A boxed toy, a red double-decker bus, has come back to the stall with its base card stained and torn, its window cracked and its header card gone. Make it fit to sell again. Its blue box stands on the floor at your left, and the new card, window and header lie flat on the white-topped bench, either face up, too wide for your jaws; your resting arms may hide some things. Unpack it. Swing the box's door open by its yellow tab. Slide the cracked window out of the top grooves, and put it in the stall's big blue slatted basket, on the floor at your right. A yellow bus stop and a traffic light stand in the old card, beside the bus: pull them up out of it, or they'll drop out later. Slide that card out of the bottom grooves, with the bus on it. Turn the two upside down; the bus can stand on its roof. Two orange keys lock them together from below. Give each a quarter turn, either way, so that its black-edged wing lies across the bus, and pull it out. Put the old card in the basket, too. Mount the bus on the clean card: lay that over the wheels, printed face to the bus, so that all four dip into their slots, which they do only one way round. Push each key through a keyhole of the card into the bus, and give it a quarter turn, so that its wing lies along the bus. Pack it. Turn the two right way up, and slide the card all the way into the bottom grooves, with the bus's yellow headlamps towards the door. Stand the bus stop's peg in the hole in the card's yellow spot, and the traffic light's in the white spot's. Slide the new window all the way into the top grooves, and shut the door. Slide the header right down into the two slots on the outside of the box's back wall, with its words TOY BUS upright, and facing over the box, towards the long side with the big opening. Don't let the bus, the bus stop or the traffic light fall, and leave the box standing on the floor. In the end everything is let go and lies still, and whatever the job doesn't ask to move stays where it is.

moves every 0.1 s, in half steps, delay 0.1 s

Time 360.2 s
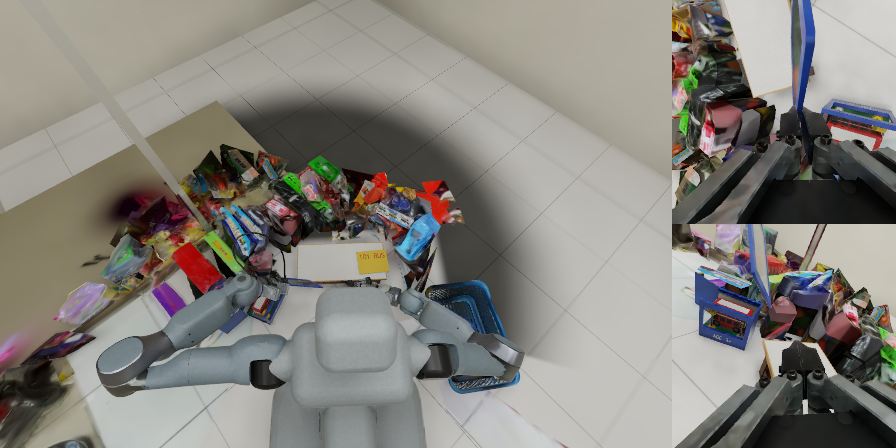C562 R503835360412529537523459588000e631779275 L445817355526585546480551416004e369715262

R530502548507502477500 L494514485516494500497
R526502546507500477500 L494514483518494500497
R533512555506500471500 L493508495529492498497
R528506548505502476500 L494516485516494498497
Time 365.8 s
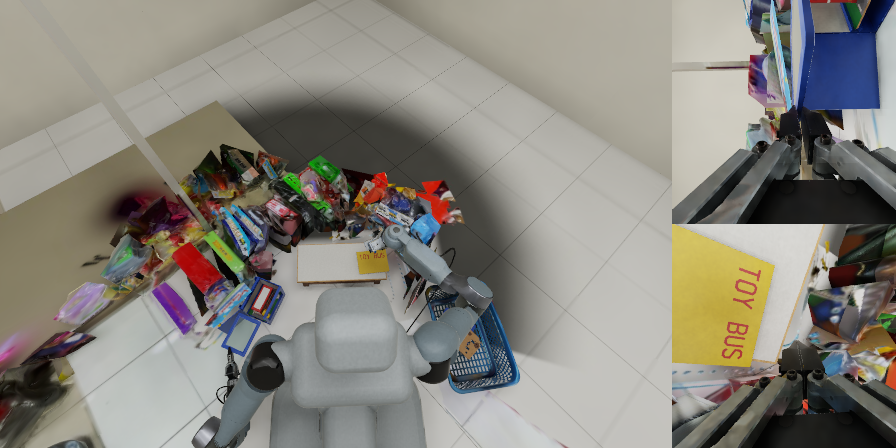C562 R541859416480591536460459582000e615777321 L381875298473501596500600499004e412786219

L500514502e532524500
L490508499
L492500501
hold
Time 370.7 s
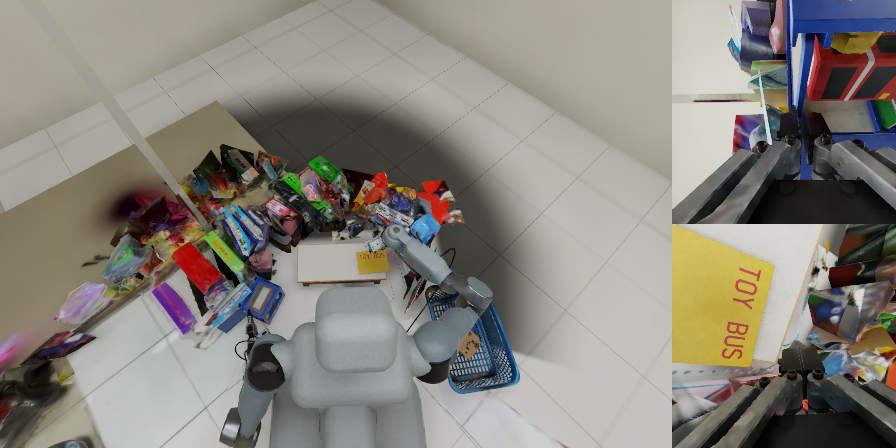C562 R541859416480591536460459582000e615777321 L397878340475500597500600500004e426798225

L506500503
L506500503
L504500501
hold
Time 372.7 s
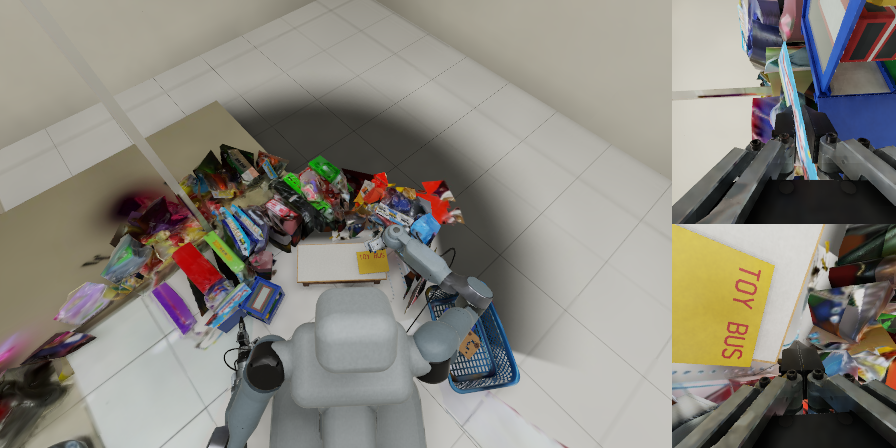C562 R541859416480591536460459582000e615777321 L390865329479512597498599488004e416780211

L479474503469514502500
L477482505469516504500
L473486504469516504500
L475488503469516502500
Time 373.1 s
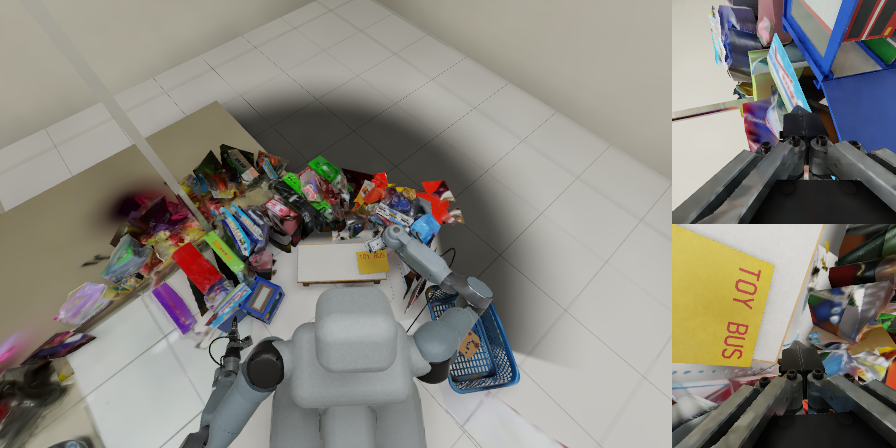C562 R541859416480591536460459582000e615777321 L385863329489535593494593465000e402762209

L475492503469516502500
L475494503469518502500e432422539
L475496505469518502500e433426545
L475502503469518504500
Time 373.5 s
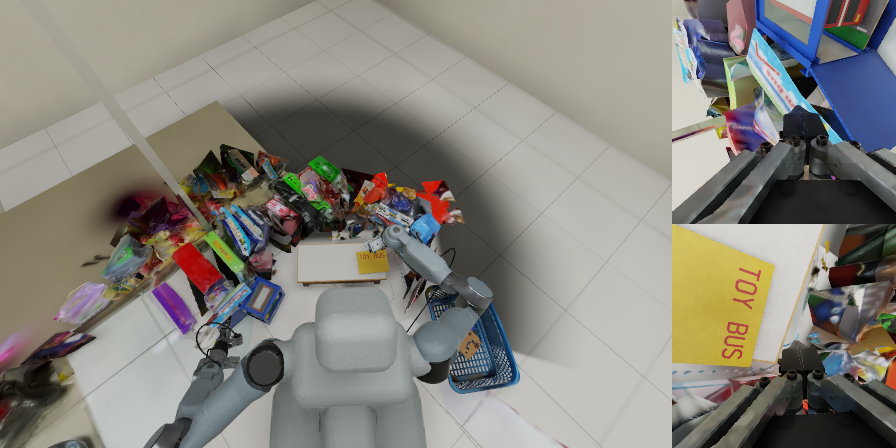C562 R541859416480591536460459582000e615777321 L380863329499555583488583445000e389747215

L475504503469518502500
L473506504470520500500
L471508504469520502500
L469512502473518502500
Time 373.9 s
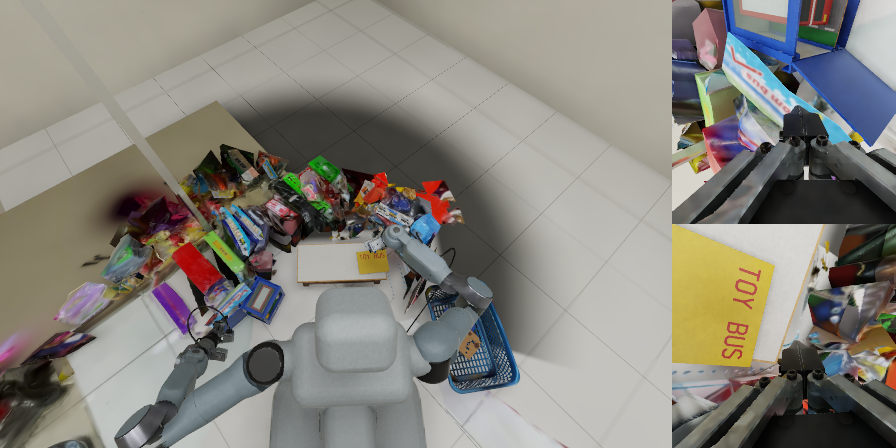C562 R541859416480591536460459582000e615777321 L376866329510573567478568430000e380738226

L473510502478516501500
L476510501482512500500
L483504504492506501500
L486504500492504501500
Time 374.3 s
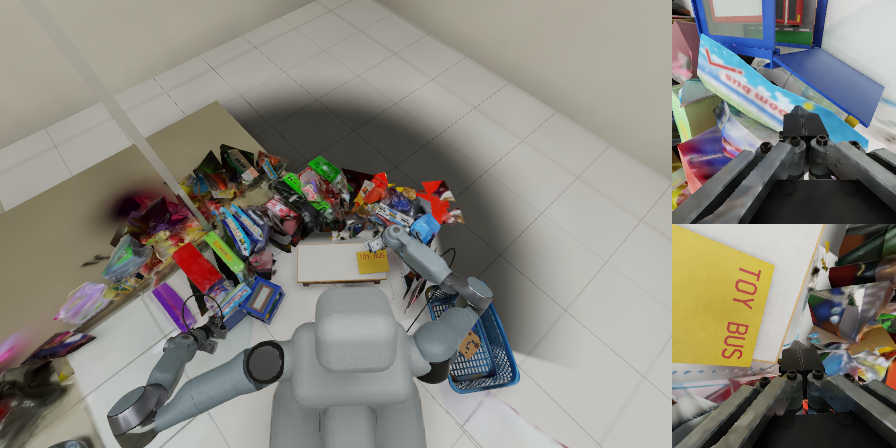C562 R541859416480591536460459582000e615777321 L373868330516581557471559425000e375734235

L486508498488506500500
L483506506488508500500
L483508504486508500500
L486506500490506501500
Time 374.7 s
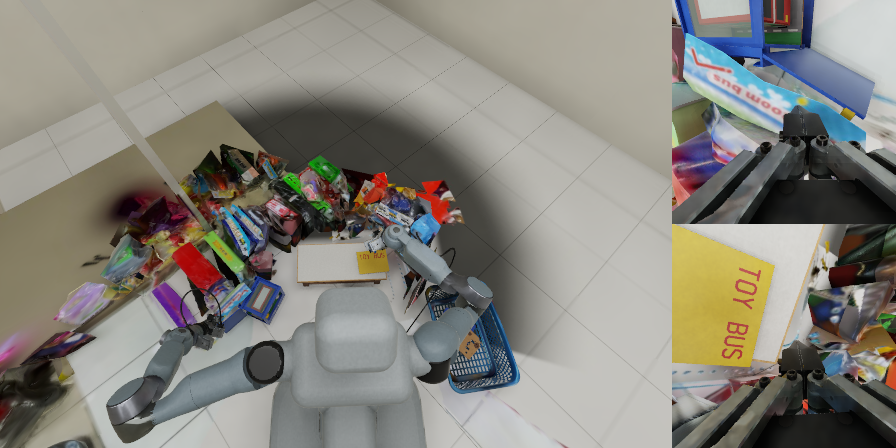C562 R541859416480591536460459582000e615777321 L371870329519586548467551421000e373733239

L490500503
L494500499
hold
hold
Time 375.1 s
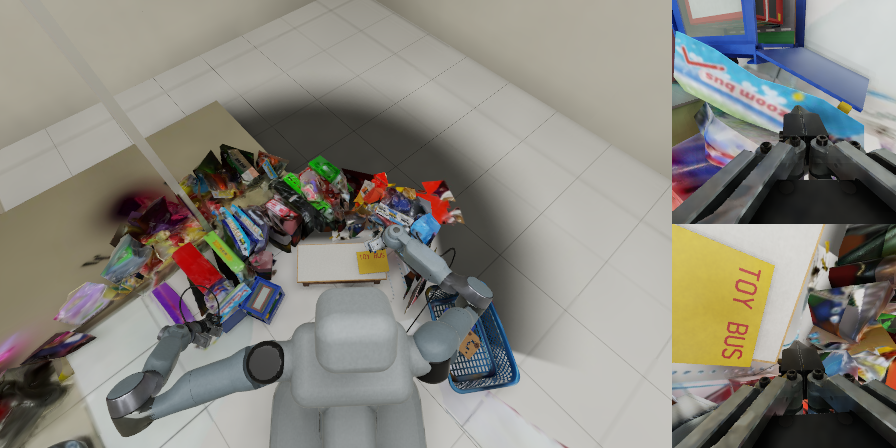C562 R541859416480591536460459582000e615777321 L370870330519587546466550420000e371732246

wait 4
L496530503
L491560509
L486564500
L504542468
L524528443496502501500
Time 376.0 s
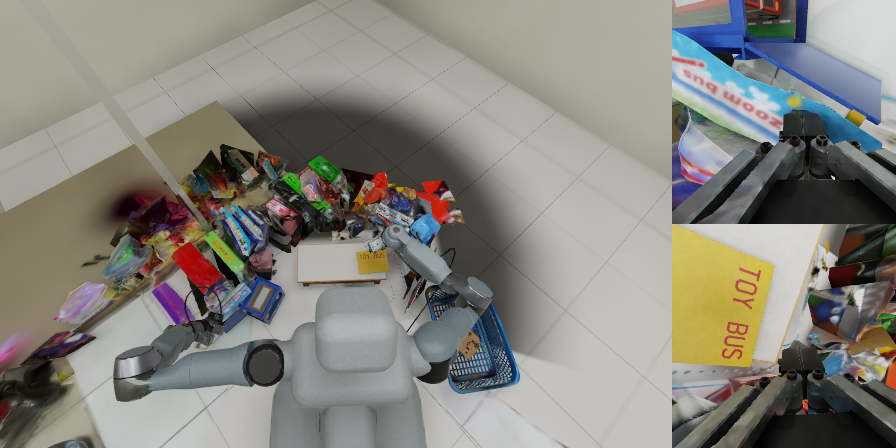C562 R541859416480591536460459582000e615777321 L369879331519586547466551421000e368731259

L556518441
L567506455e508506443
L548500474e506506452
L551496493
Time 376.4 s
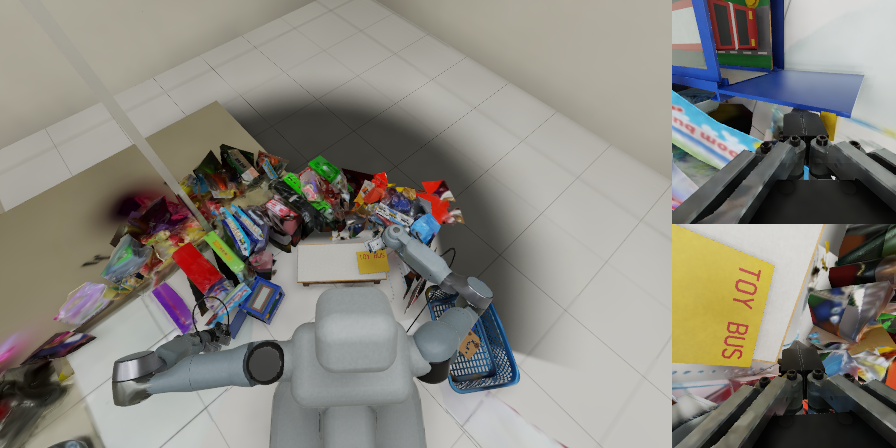C562 R541859416480591536460459582000e615777321 L379882321520587546467550420000e368731256

L563498498
L555498493
L556500502
L559500512
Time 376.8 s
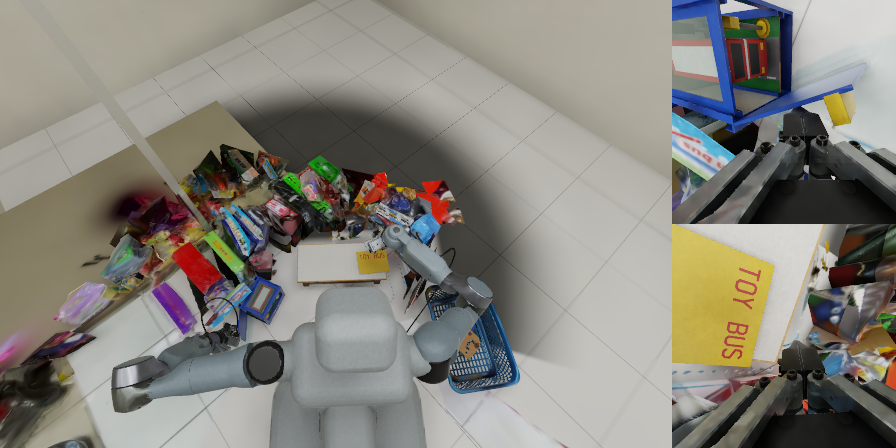C562 R541859416480591536460459582000e615777321 L387882322519587546466550420000e369731255

L555498511
L544498518
L537500523
L541498526
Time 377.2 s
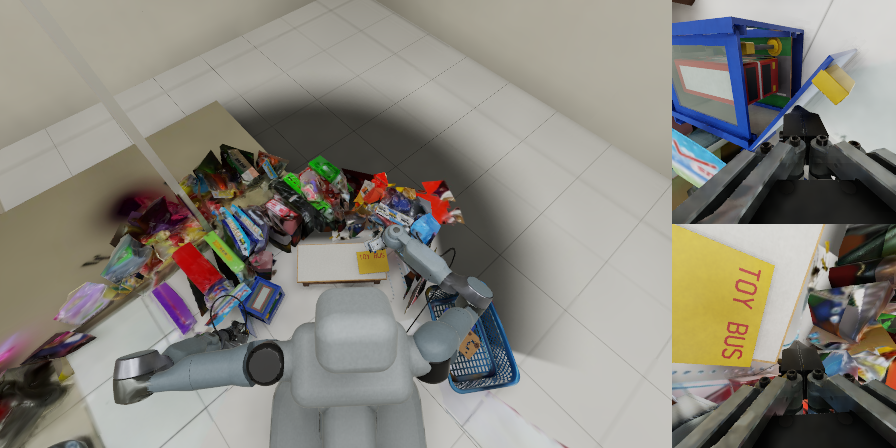C562 R541859416480591536460459582000e615777321 L397882325520587546466550420000e368732258

L528498518
L522498517
L518498519
L516498516
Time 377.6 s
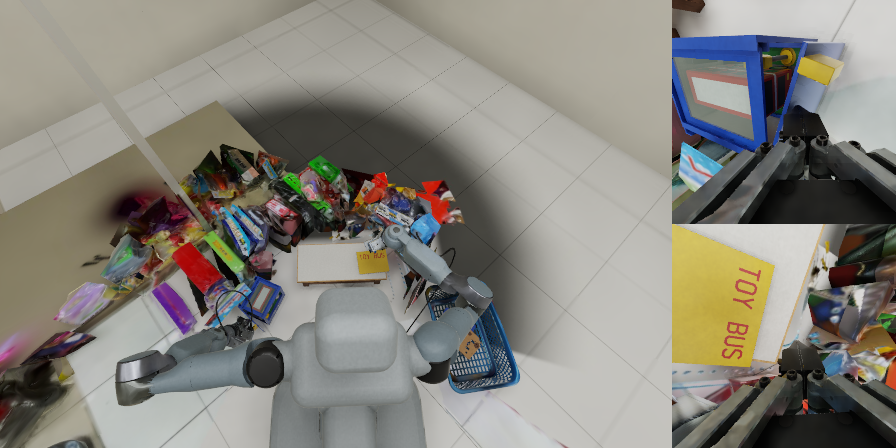C562 R541859416480591536460459582000e615777321 L400882329519587546466550420000e368735257

L513498512
L513500510
L513500512
L514498514
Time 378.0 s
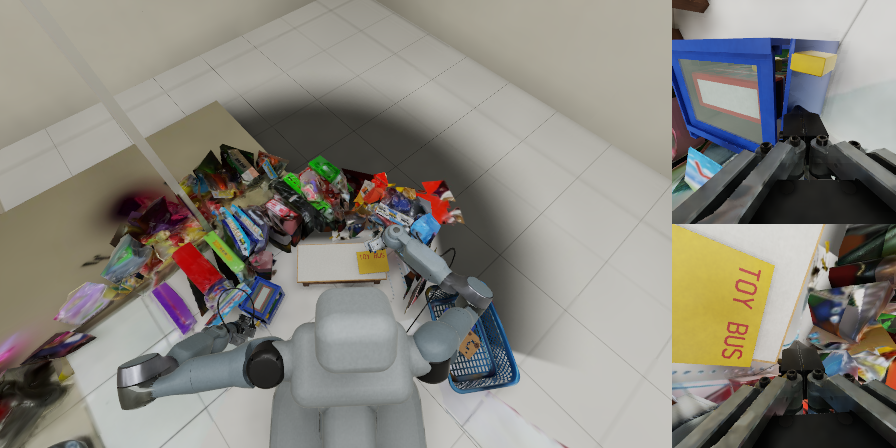C562 R541859416480591536460459582000e615777321 L402882331520587546466550420000e369737255

L513498512
L511498508
L508500503
L508498503
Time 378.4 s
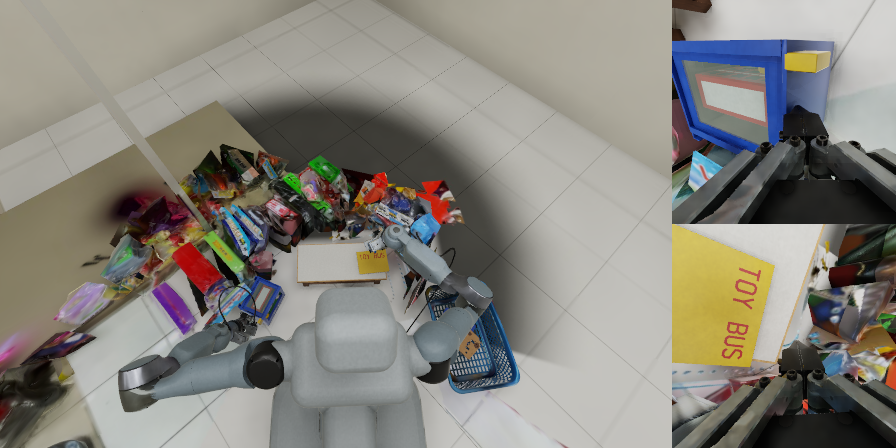C562 R541859416480591536460459582000e615777321 L403882332519587546466550420000e369739254

L506498503
L506498503
L506498503
L506498503
L506498503
L506498503
L504498503
L504498501
hold
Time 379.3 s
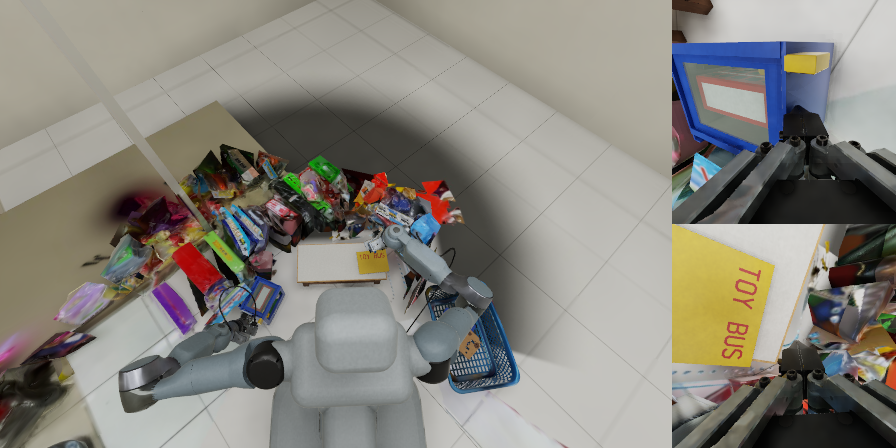C562 R541859416480591536460459582000e615777321 L403882332520586546466550420000e369738254

hold
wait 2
R500530500 L492492487
R500560500 L484486470
R503568492 L483492461
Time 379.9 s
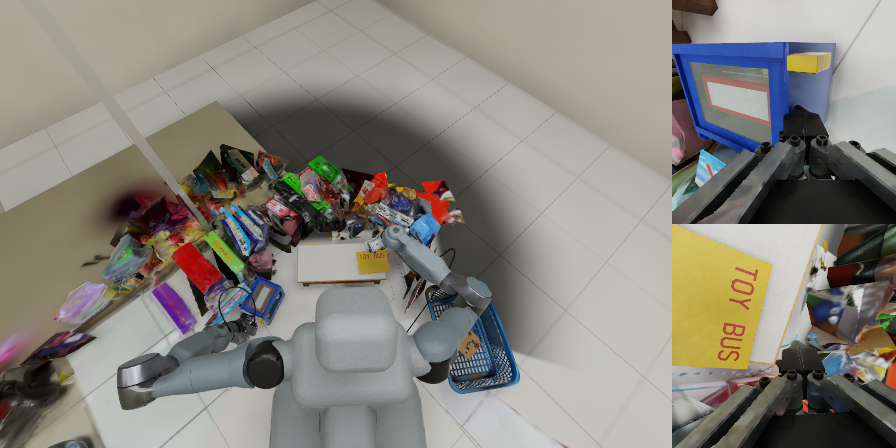C562 R540863416480591537460458581000e613779321 L402879331520585548467552421000e369735253

R505562493 L494474469496502501500
R504560499 L498446484
R503564496 L492424503
R505546495 L497446510
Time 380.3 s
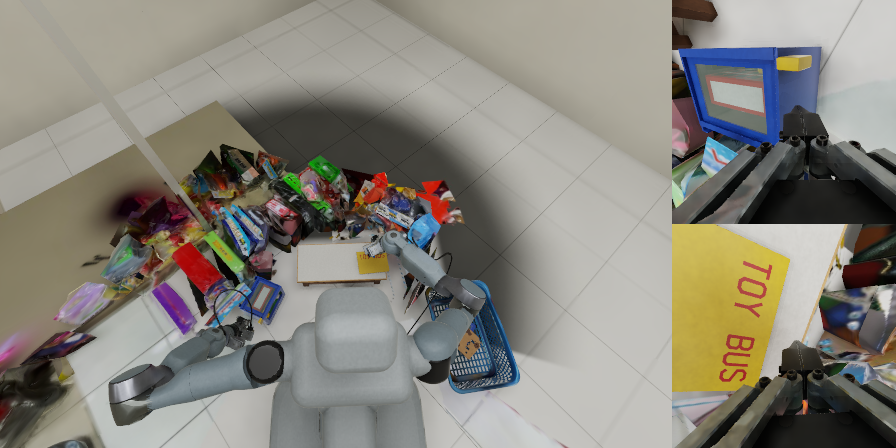C562 R541875416480591536460459582000e611782321 L402870327520587546466550420000e371731244

R504520497 L509450511503506496514
R502504500 L520442513503512492507
L520434519505512493505
L511462510503508496500e517506462
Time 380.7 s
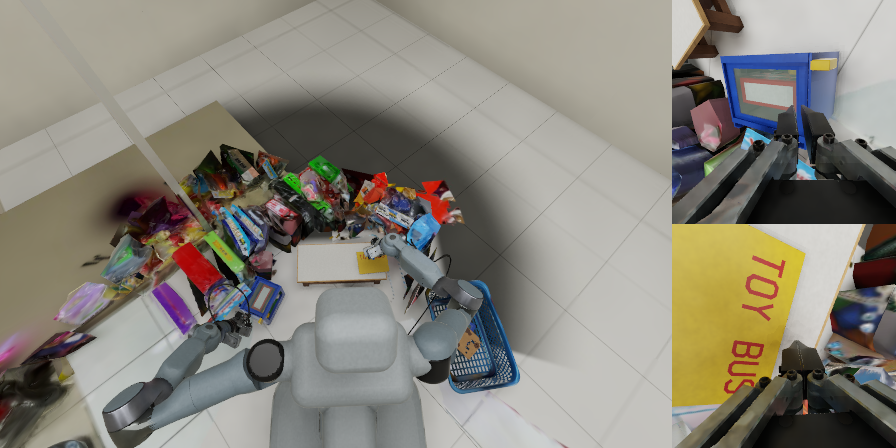C562 R541878415480591536460459582000e609784320 L406858330528584546463554424005e375729234

L518468517505512495525e511512477
L533458525508518487525
L530456528510518487518
L527460528510518489505
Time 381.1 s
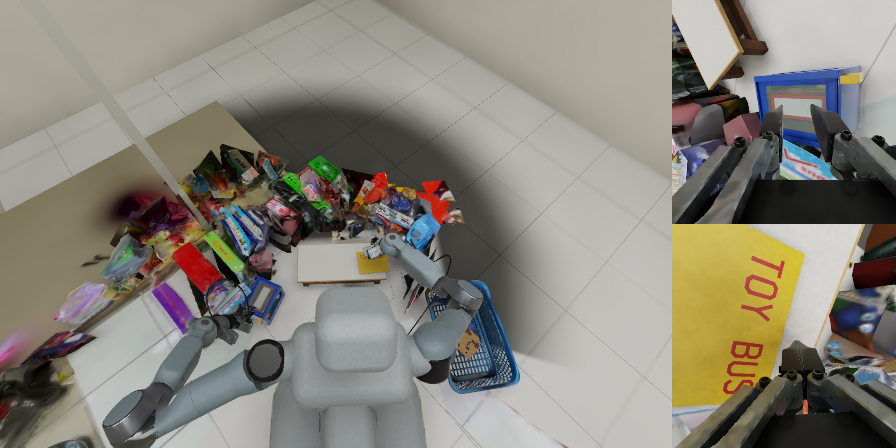C562 R541878415480591536460459582000e609784320 L412850334540579547460561432029e376730231

L534458529510520487500
L529464526510518489500
L527466526512518489500
L534462529512520485500
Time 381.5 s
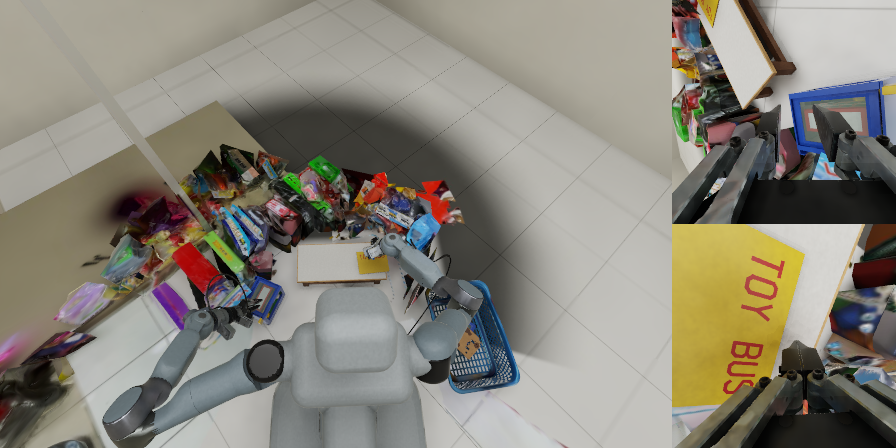C562 R541878415480591536460459582000e609784320 L421841339554571546457570443029e374731235

L527470526510516489500e484492540
L527474526512516489500e481488548
L537472525514522486500
L526480520510516489500
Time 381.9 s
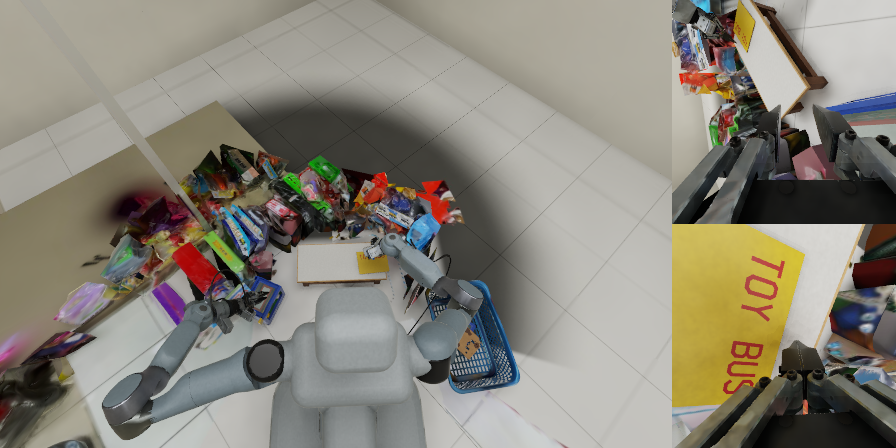C562 R541878415480591536460459582000e609784320 L429833345568559544458580457029e371730243

L527482522510514489500
L541474528514520484500
L527482522510514489500
L520490519509512491500
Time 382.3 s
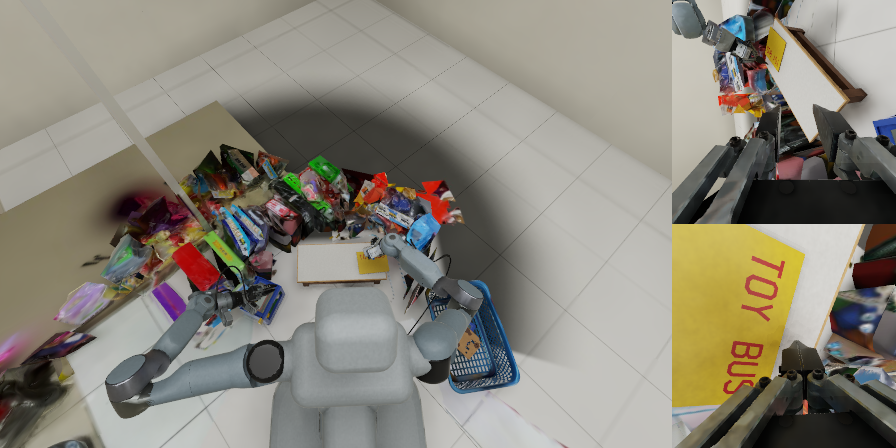C562 R541878415480591536460459582000e609784320 L437827351578548540462587470029e369730254

L530486520512514487500
L527488524512514489500
L511500510504508497500
L507504507504504497500
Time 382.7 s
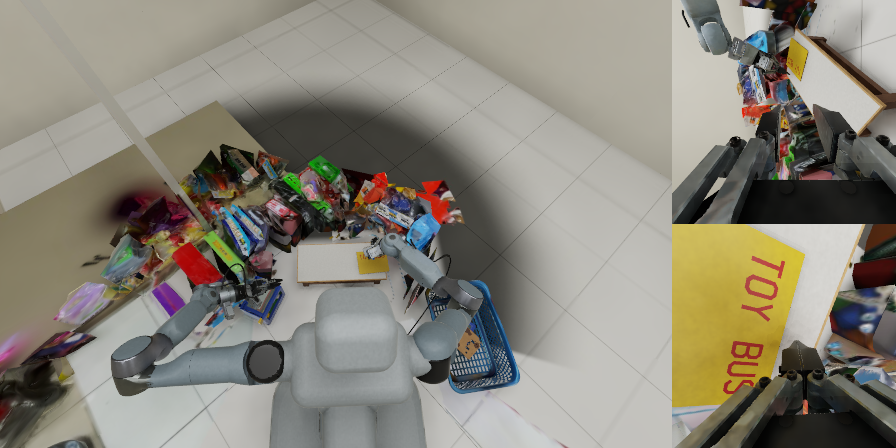C562 R541878415480591536460459582000e609784320 L443823354585539536467592480029e367729265

L511500510507506495500
L513500508504506497500
L507502507503504496500
L505502505503504496500
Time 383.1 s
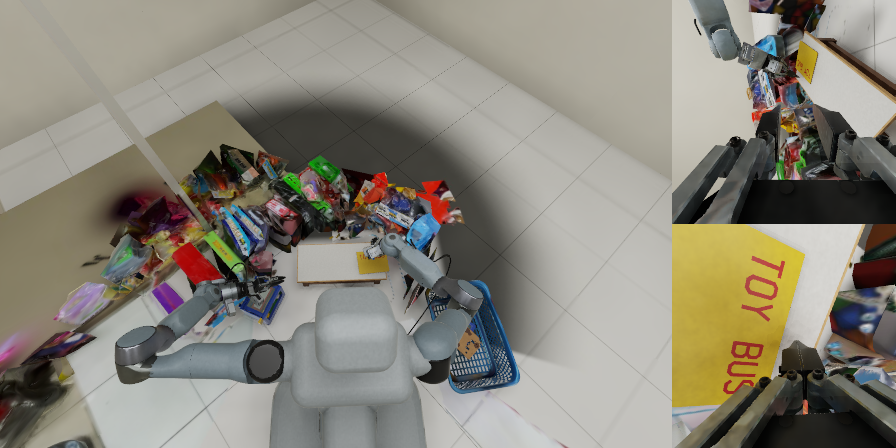C562 R541878415480591536460459582000e609784320 L446821357588532535471595486029e367729271

L503504504502504498500
L505504505502504498500
L505504505504504499500
L502506502
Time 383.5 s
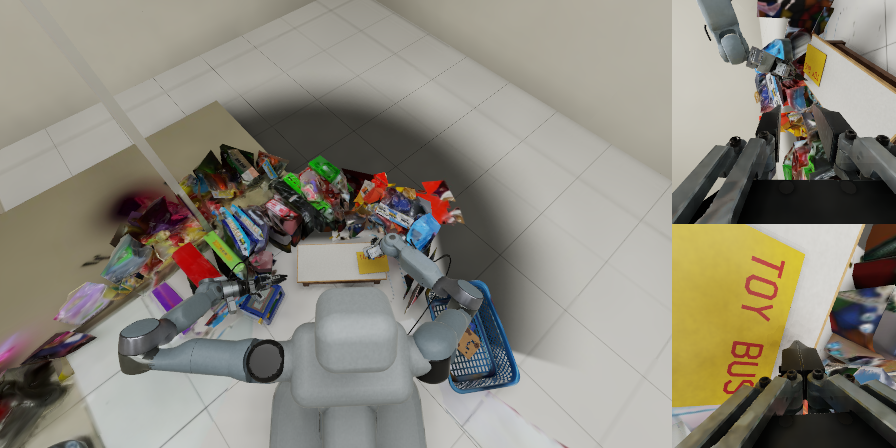C562 R541878415480591536460459582000e609784320 L448820358590529533473596490029e368729276

L498508500
L496508499
L496508499
L496508499
L494508499
L494506499
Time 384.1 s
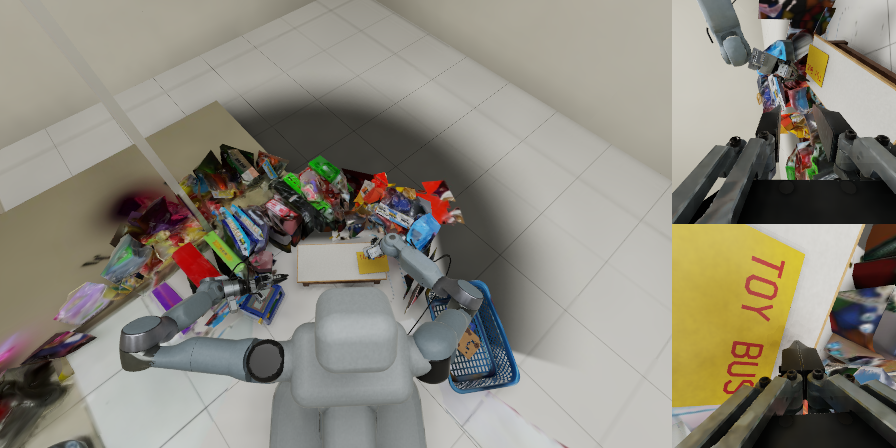C562 R541878415480591536460459582000e609784320 L449820358590529533473596490029e368729277

L496504499
L498504500
L498504500
L498504500
L498504500
L498504500
L496502499
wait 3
R500504500
R500508500
R498512498
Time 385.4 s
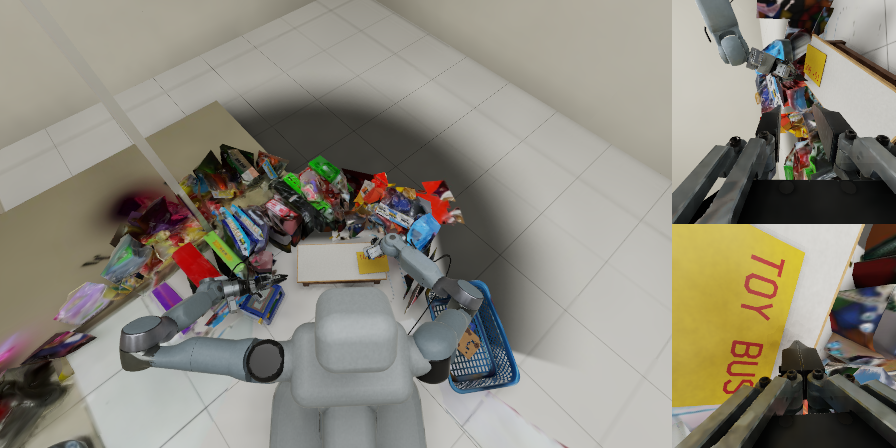C562 R541879416481591536460459582000e609784320 L448821358590529533472596490029e368729277

R496514497
R496514497
R496512497
R498512498
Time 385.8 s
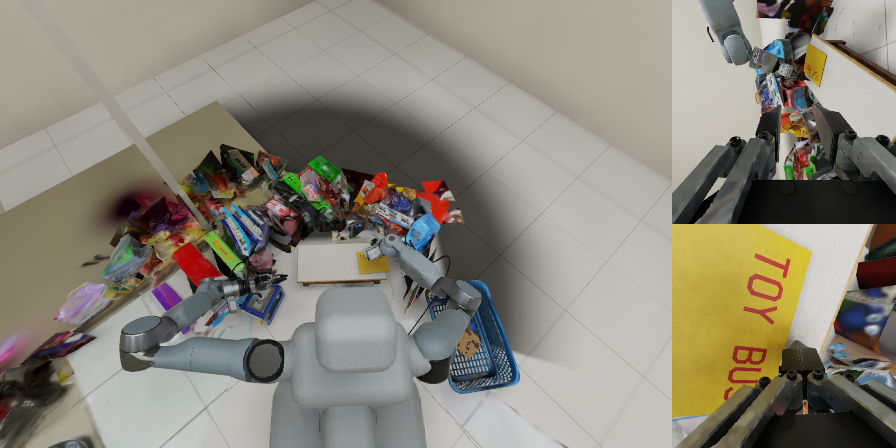C562 R541881415481591536460459582000e608784320 L448821358590529533472596490029e368729277

R496512497
R500500500
R500500500500500500500
hold
